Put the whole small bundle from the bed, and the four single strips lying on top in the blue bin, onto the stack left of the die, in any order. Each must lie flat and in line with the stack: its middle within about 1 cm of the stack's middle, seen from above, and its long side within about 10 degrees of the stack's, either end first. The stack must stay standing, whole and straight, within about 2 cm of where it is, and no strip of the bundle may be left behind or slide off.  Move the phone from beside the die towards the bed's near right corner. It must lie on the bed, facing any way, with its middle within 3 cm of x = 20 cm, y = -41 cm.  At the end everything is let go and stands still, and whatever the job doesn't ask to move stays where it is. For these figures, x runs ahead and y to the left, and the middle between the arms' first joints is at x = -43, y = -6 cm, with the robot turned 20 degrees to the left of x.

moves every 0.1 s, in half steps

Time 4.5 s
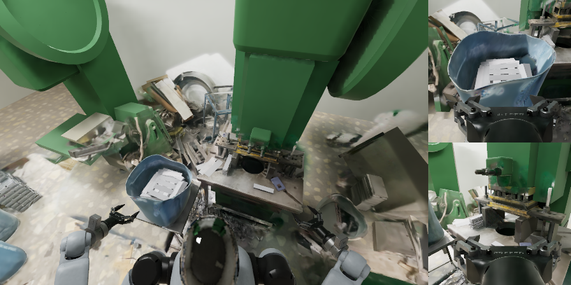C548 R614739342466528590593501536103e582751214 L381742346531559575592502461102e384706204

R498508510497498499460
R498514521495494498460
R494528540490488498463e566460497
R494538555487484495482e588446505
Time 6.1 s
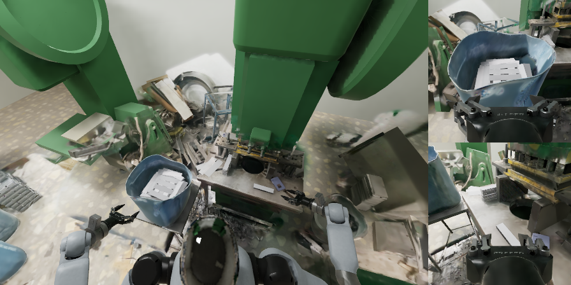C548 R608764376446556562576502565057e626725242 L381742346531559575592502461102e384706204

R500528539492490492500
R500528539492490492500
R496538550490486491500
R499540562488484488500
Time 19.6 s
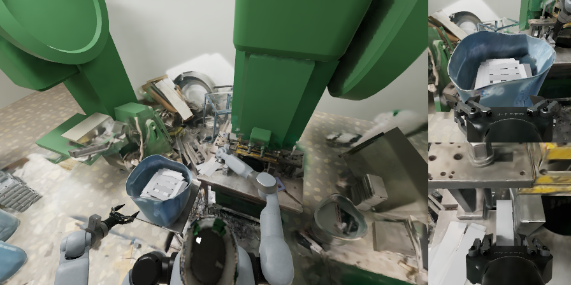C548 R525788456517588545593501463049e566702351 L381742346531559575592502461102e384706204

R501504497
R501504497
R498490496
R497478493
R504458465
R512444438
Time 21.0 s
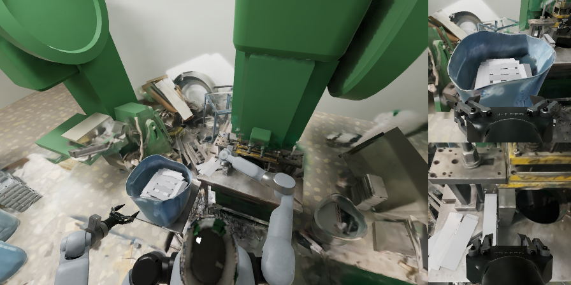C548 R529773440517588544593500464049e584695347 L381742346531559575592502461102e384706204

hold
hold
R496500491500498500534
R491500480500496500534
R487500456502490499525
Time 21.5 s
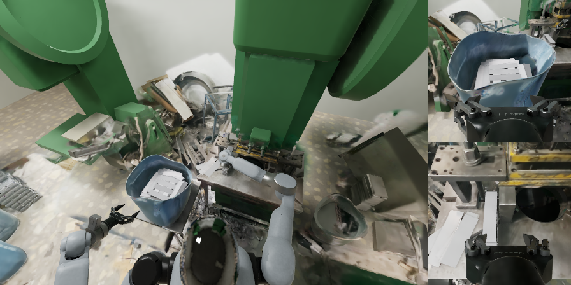C548 R528773437516588545594501465079e586695345 L381742346531559575592502461102e384706204

R485502437504486498508
R503510429504482498500
R522516431502480499500
R524514454502488499500e548482474
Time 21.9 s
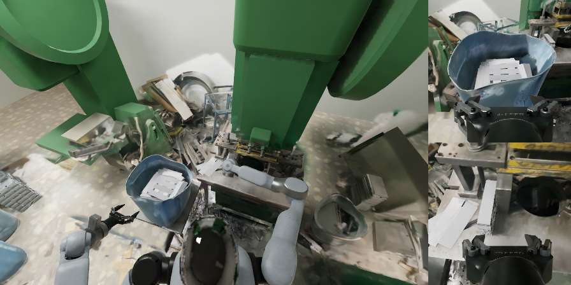C548 R530774425512586549597501475083e597695340 L381742346531559575592502461102e384706204

R534514467502490499500e545480473
R550512474502488499500
R568518472501492497500
R566518471502492499500
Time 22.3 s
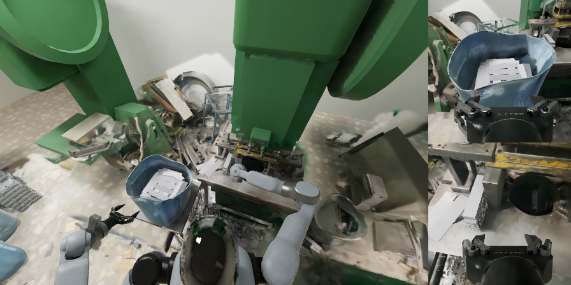C548 R540776420509585551598501482083e607693332 L381742346531559575592502461102e384706204

R560520469502488499500
R569522469500490500500
R567524468500490500500e557516435
R568522470502490499500e553518433
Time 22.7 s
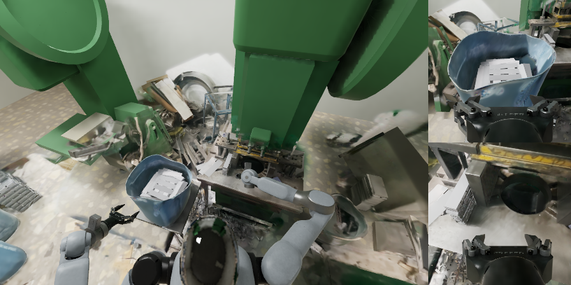C548 R554780415506584553599500490083e618694321 L381742346531559575592502461102e384706204

R564522467501490502500
R566518471501490502500
R568520472502492499500
R567524468502492499500
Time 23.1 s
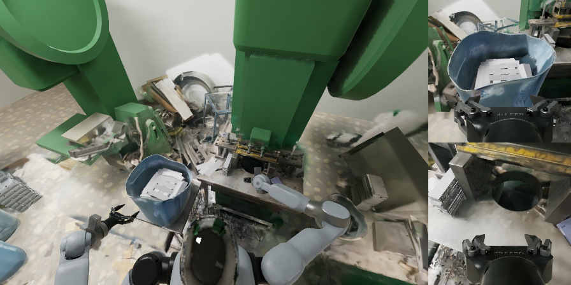C548 R567783410501583555600501497083e627694307 L381742346531559575592502461102e384706204

R566524466500490500500
R571524468500490500500
R570522471500492500500
R569522469500492500500
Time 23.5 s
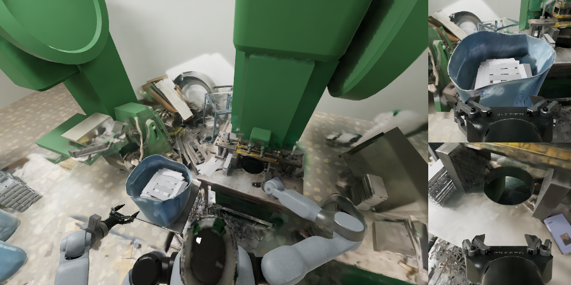C548 R579787405497582556600501505083e633693294 L381742346531559575592502461102e384706204

R569522469502490499500
R574524469502492499500
R574524469500492500500
R572524470500492500500
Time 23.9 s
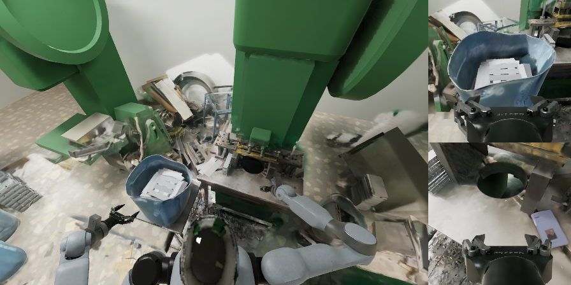C548 R592791400492581558599501513083e636692283 L381742346531559575592502461102e384706204

R575522471500492500500
R575524471500492500500
R578522474502494499500
R574524474502494499500
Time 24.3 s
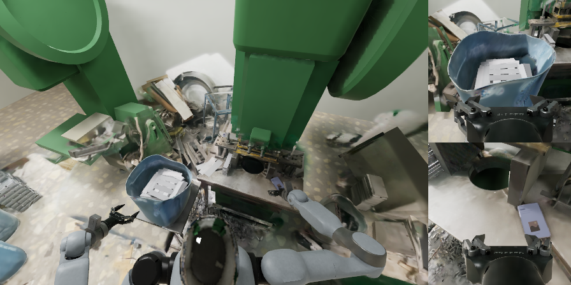C548 R606794395488580558598501519083e638691275 L381742346531559575592502461102e384706204

R572526485500490500500
R576526499500488500500
R557518505
R541518523502496499500
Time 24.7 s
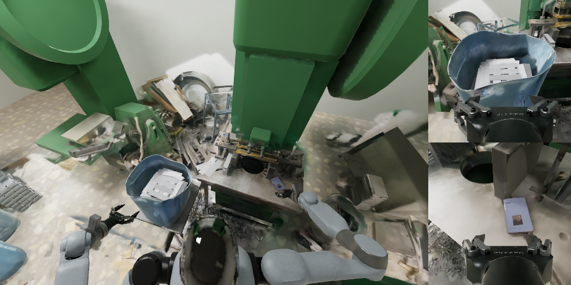C548 R617798395484580558597501526083e638691274 L381742346531559575592502461102e384706204

R525518541503492501500
R533518540502492499500
R528516533e494522531
R521514528499496498500e494522525
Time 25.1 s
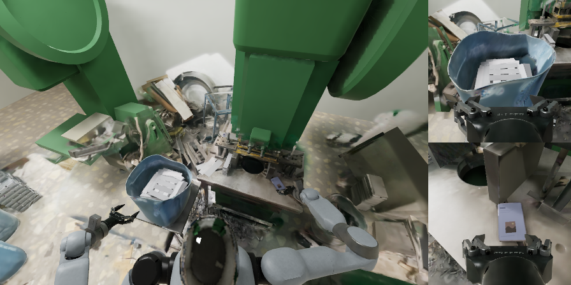C548 R622801402481579558595500531083e637693281 L381742346531559575592502461102e384706204

R512510527
R511506524500498500500
R508504518
R507504515500498500500
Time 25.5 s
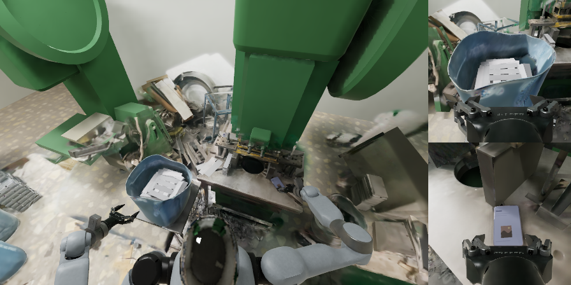C548 R623802406480579558595500532083e636695285 L381742346531559575592502461102e384706204

R504502509
R503502507
R504502509501498502500
R503504512
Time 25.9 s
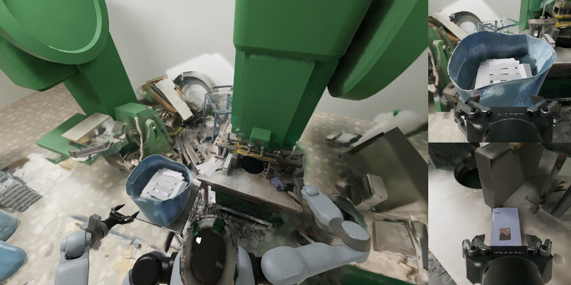C548 R624802408479579558594501533083e635696287 L381742346531559575592502461102e384706204

R507504510502498499500
R503504507
R501504502
hold
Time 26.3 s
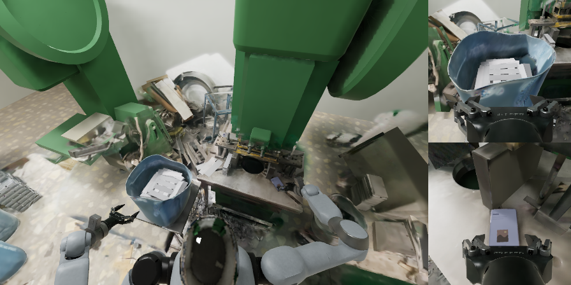C548 R625802409479578559594500534083e635697288 L381742346531559575592502461102e384706204

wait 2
R498508505
R496516511
R494524516
R495528518
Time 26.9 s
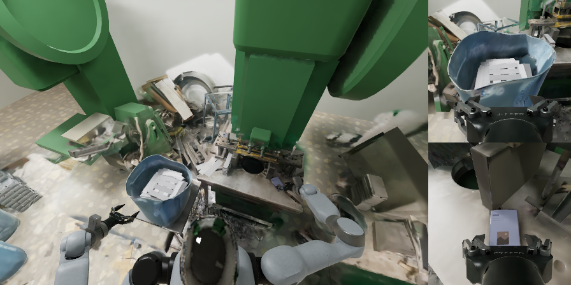C548 R623805412478578559594500534083e634698291 L381742346531559575592502461102e384706204

R495528518
R496526515
R498520510
R499516507
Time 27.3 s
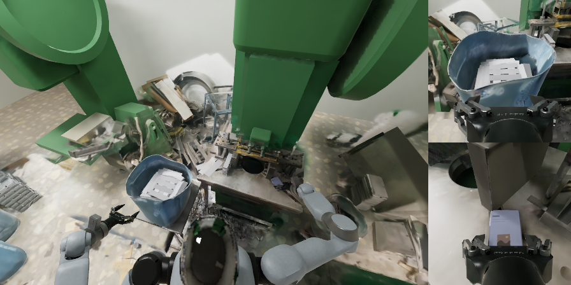C548 R622810415478578558594500535083e632700295 L381742346531559575592502461102e384706204

R502508504
R501504502
R502502499498500501470
R500502500498500501470
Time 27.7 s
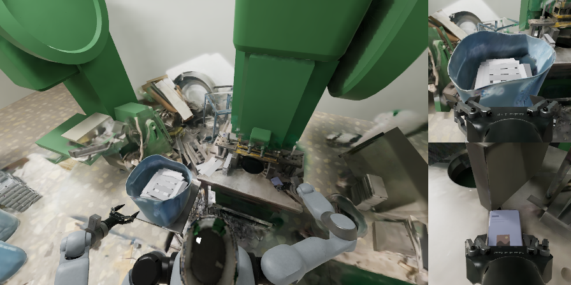C548 R622810415478578558594501535073e632701296 L381742346531559575592502461102e384706204

R502502499500500500478
R500500500500500500484
R500500500499502498484
R500500500499502498484
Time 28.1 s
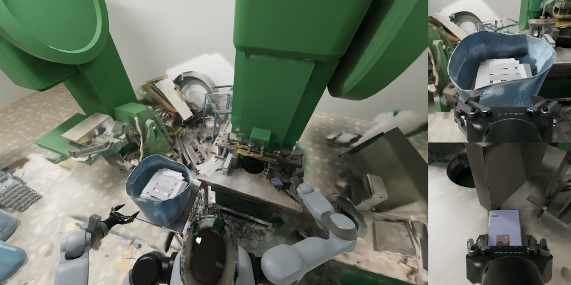C548 R623810415479579558594500534070e632701296 L381742346531559575592502461102e384706204

R499490498
R499480498
R501468502
R500458504
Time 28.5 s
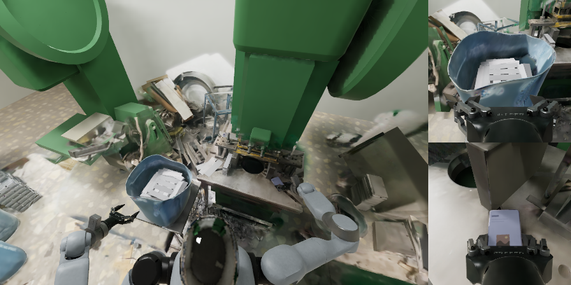C548 R623808414479579557594500534070e632699295 L381742346531559575592502461102e384706204

R498468505
R497482508
R498492505
R498494505
R498494505
R500492504
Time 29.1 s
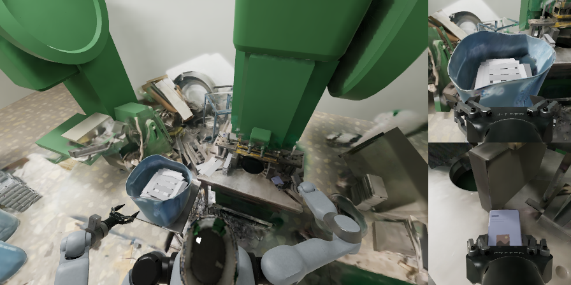C548 R622805414479579557594500534070e633698294 L381742346531559575592502461102e384706204

R500494504
R500496504
hold
hold
R504498489
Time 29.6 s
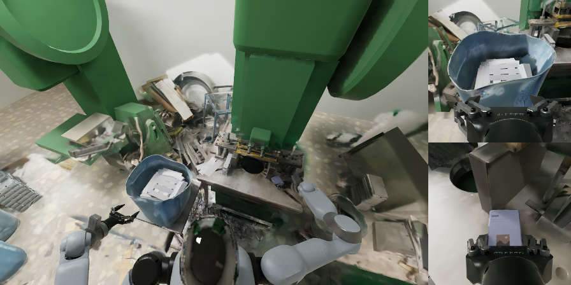C548 R622805414479579558594500534070e633698293 L381742346531559575592502461102e384706204

R508496479
R519492454
R522492437501502502490
R516496451
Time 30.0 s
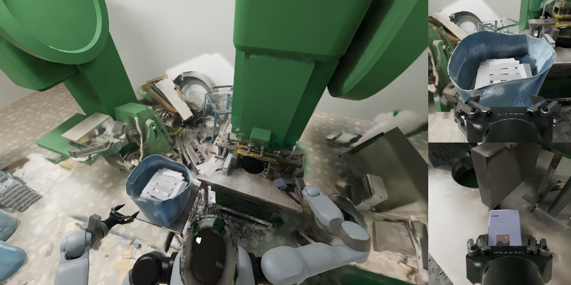C548 R626803406479578559594500533070e636696285 L381742346531559575592502461102e384706204

R515504450498510501490
R514506439500518500490
R514508443498516501490
R512514442498520501490
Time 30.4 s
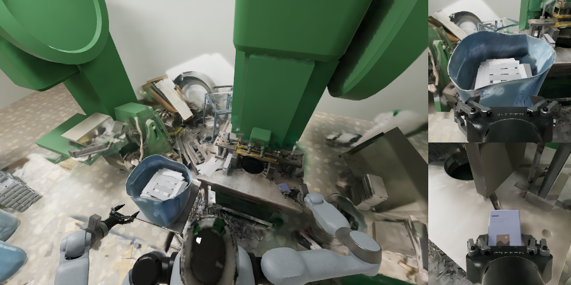C548 R631803397487578561598500521070e637693276 L381742346531559575592502461102e384706204

R514516439500526500490
R509516446498518501490
R504522459496510502490
R504524465499510503490
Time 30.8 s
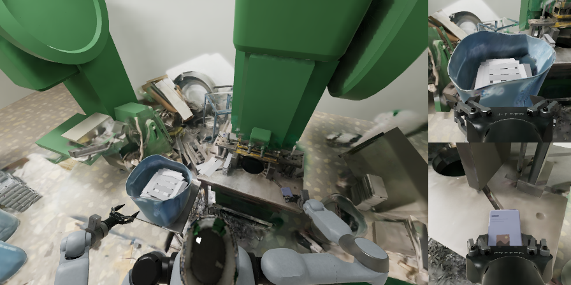C548 R633805389494578562600500509070e638692270 L381742346531559575592502461102e384706204

R508530468498506501490
R505532476
R500520491
R499514494
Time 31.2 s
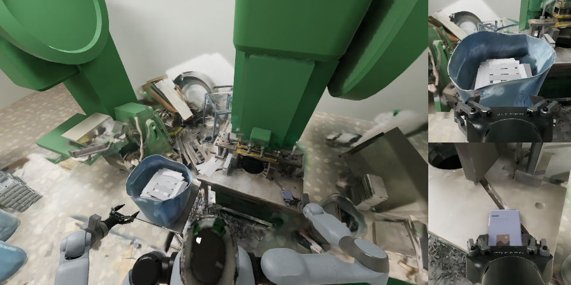C548 R634810385495579562600501507070e638692269 L381742346531559575592502461102e384706204

R500508496
R501506497
R501506497500500500516
R500506496500500500516
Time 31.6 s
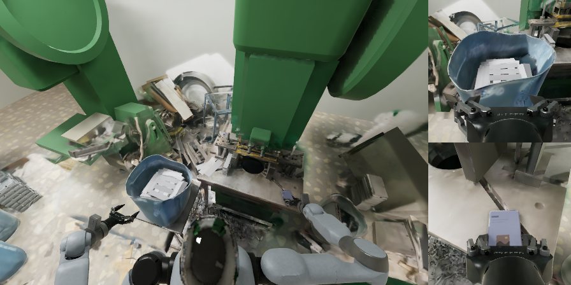C548 R634810385495578562600500507076e638692269 L381742346531559575592502461102e384706204

R498504496500500500514
R498504496498500501505
hold
hold
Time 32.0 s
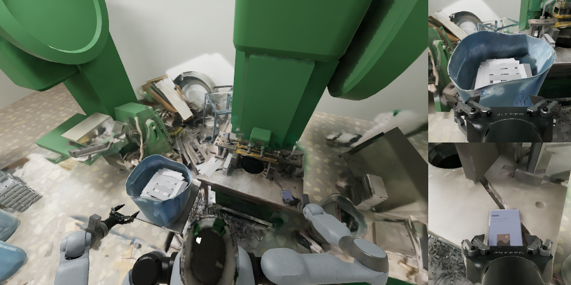C548 R634810385495579562600501507085e638692269 L381742346531559575592502461102e384706204

hold
R502490495
R501480488
R502460479
R500446476
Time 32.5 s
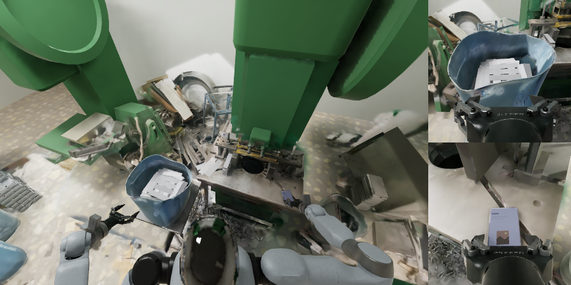C548 R634806381495579561600501507085e638690264 L381742346531559575592502461102e384706204

R500438476
R499438474
R496458486
R497482499
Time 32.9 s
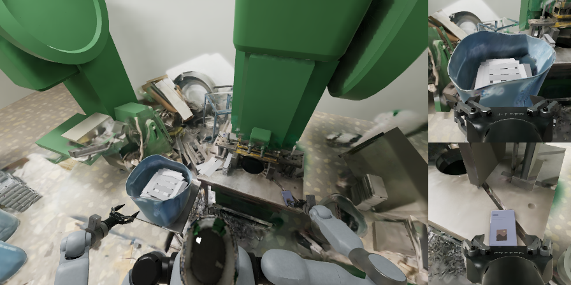C548 R635797377495579561600501507085e638686256 L381742346531559575592502461102e384706204

R497496503
R499496503
R499496503
R499496503
hold
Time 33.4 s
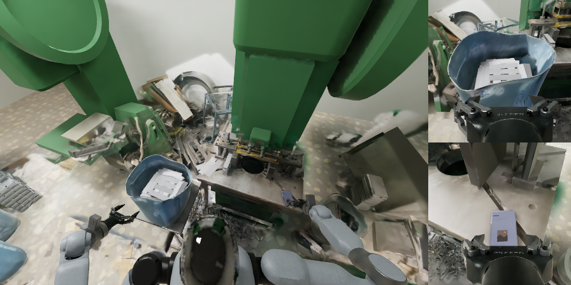C548 R634797377495579561600501507085e638686256 L381742346531559575592502461102e384706204

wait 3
L502498505e497500503
L511492519504502498500e489500509
L523482542509506496500e478502521
L537474563515508493500e468502532
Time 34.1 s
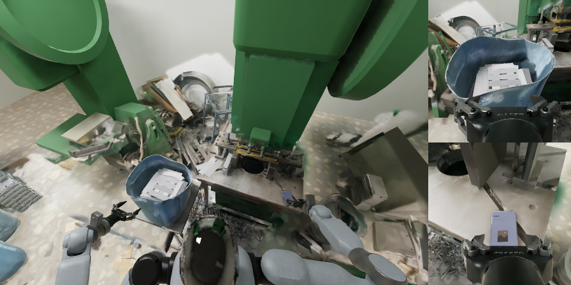C548 R634797377495579561600501507085e638686256 L384739352533555577591502459102e381706207

L546466578518508492500e460502542
L558460590521506488500e454500553
L567452601521506484500e446498566
L575448605520506480500e443494578
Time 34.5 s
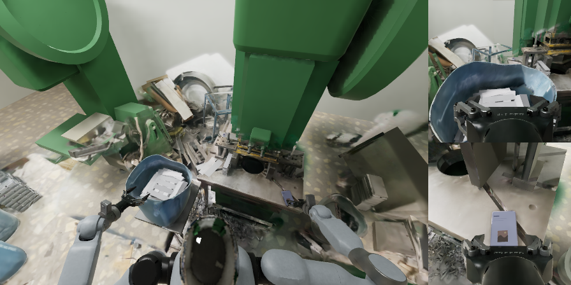C548 R634797377495579561600501507085e638686256 L396730371541539582590499455102e371706219

L579444609519504478500e441490590
L581446608516502477500e443484598
L583452608513498475500e447478607
L579462605506494473500e454472613
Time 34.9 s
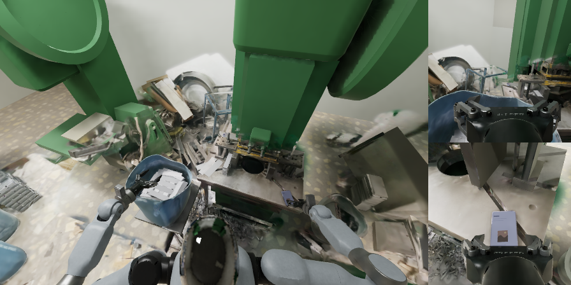C548 R634797377495579561600501507085e638686256 L412718394546522586589488456102e360702239

L577478599499492474500e459466619
L571492595493488475500e467458622
L561516589484482479500e478450623
L552538578477478484500e489444623
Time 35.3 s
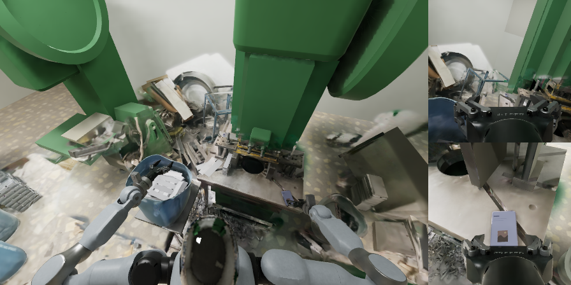C548 R634797377495579561600501507085e638686256 L426718413539521590590469468102e354693264

L542558565473476488500e498438619
L528580549469474494500e509436614
L513588534467470499500e518430610
L492598517464466507500e528426602
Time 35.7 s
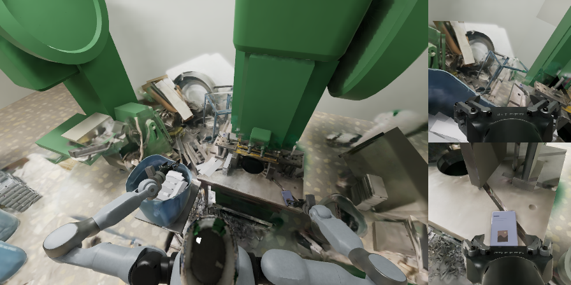C548 R634797377495579561600501507085e638686256 L430734422521541589592461496102e356679287

L479598498464466512500e535428594
L465592481465466515500e539430583
L449582470467466519500e543434573
L443570460469468523500e546438563
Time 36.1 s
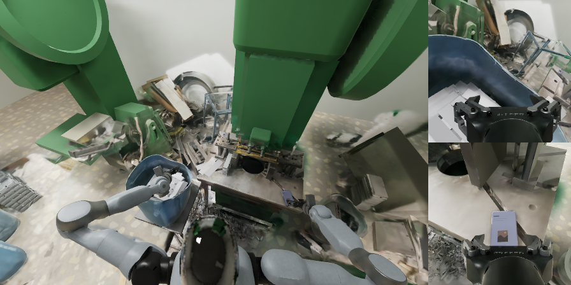C548 R634797377495579561600501507085e638686256 L422753417494563577593475528102e364666303

L438554453473468523500e546442554
L439540453477470521500e544450544
L443526455480474520500e537458534
L451514463485480515500e530466524
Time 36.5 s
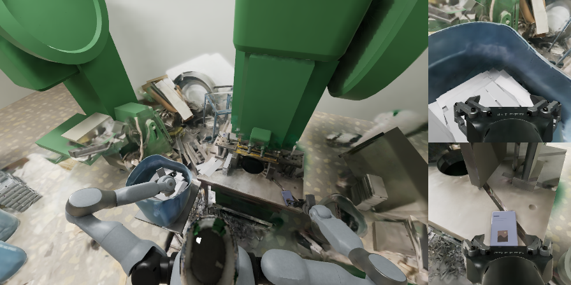C548 R634797377495579561600501507085e638686256 L410761407470572562587494549102e372657312

L463508471490486511500e523474516
L477502484495490509500e516484511
L490500493e507494506
hold
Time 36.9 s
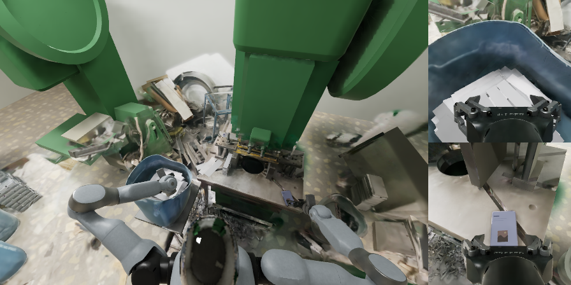C548 R634797377495579561600501507085e638686256 L406762404463573558584500554102e375653314

hold
hold
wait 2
L503504503499496498460
L504506505499494498460
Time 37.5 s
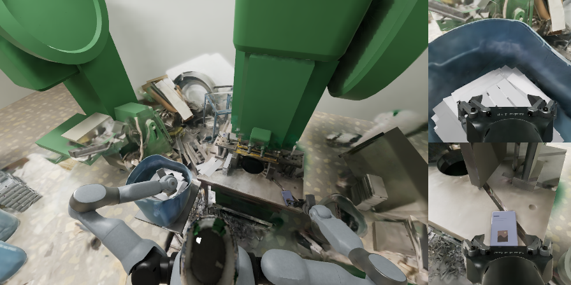C548 R634797377495579561600501507085e638686256 L406763404462573557583500556083e376654316

L508512512497484499460
L510520513497476497471e519538546
L516524521496472495483e522552554
L515530519495466494492
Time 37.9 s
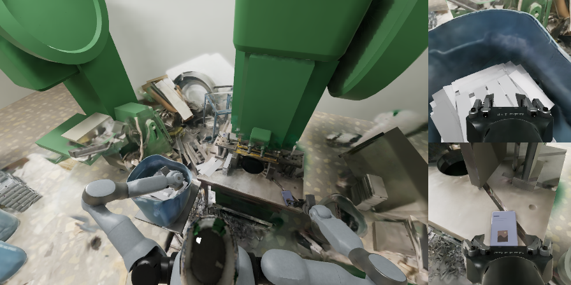C548 R634797377495579561600501507085e638686256 L409767405455576546572500569046e380660324

L518528527498464495500
L518530527498464495500e540552555
L514532522498466495500e528564544
L513530518498470495500
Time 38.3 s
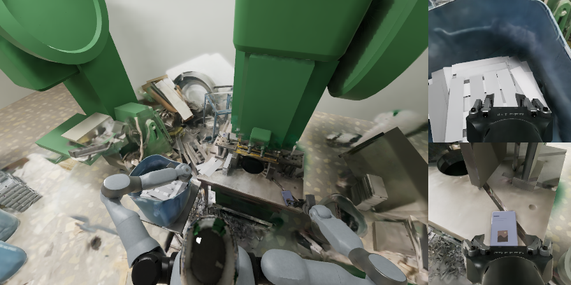C548 R634797377495579561600501507085e638686256 L412774409448579533553500585045e388669335

L510522517498476495500
L504510514499488498500e505536511
L502508510500490500500e499542507
L506516504498488496500
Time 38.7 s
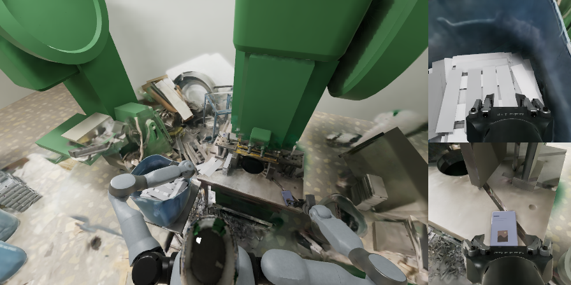C548 R634797377495579561600501507085e638686256 L414777410446580526544500590045e391676339

L504512509500488496500
L503508507501492497500
L504508505499492498500
L503508503499494498500e502524505
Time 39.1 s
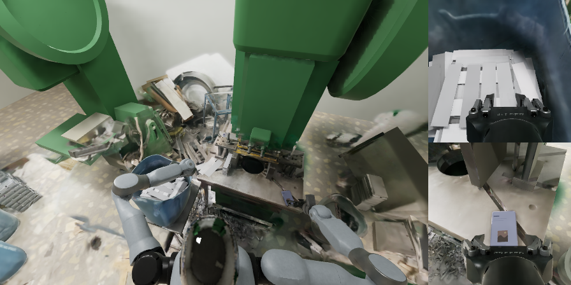C548 R634797377495579561600501507085e638686256 L415779411446581523539500592045e393678340

L503506507500494500500e502526504
L503508503499492498500
L502506505499494498500
L502502504
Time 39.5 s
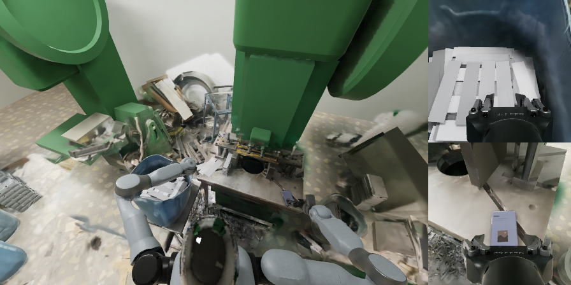C548 R634797377495579561600501507085e638686256 L415780412446582520535500594045e394682341

hold
hold
hold
L494508505
L487518510
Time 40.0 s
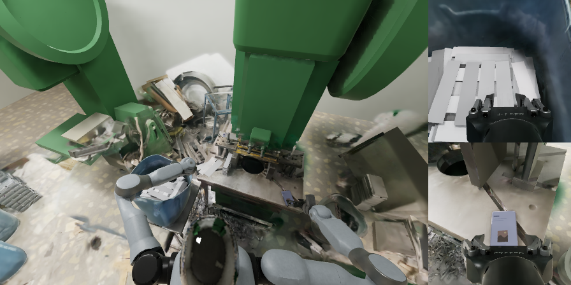C548 R634797377495579561600501507085e638686256 L415781413446582520535500594045e394682341

L486518508
L486514504
L493510503
L492508501
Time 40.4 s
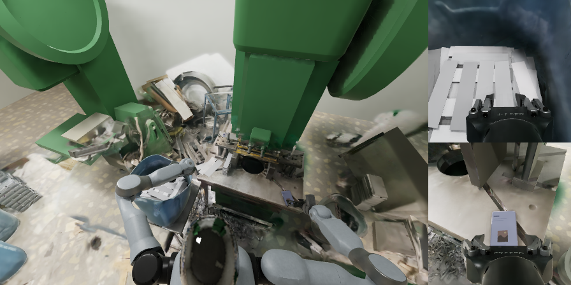C548 R634797377495579561600501507085e638686256 L413784414446582520535500594045e394684341

L495504502500500500481
L496502502500500500481
L497500499500500500486
L497500499500500500491
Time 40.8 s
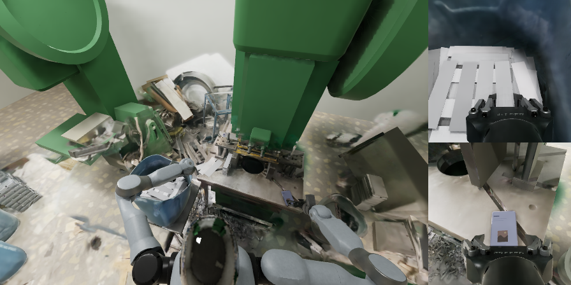C548 R634797377495579561600501507085e638686256 L413784414446582520535500594036e393684341

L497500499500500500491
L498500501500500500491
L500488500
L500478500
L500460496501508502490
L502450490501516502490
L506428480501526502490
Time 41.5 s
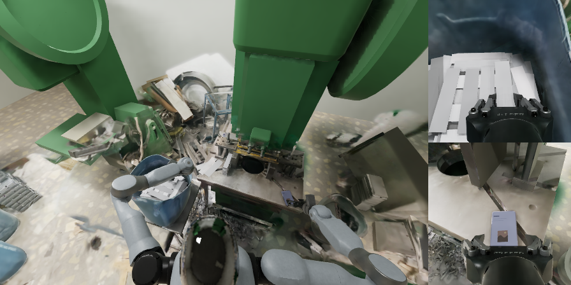C548 R634797377495579561600501507085e638686256 L413776412447581524541500591035e390679338

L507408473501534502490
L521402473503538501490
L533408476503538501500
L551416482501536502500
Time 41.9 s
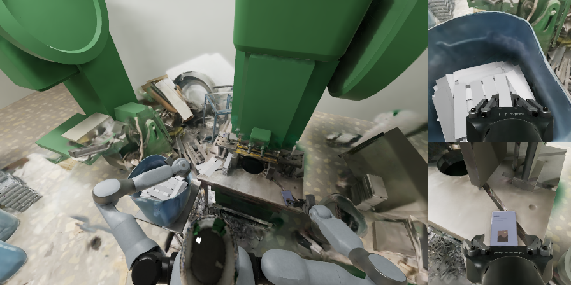C548 R634797377495579561600501507085e638686256 L416758408454581537563500578025e381671329

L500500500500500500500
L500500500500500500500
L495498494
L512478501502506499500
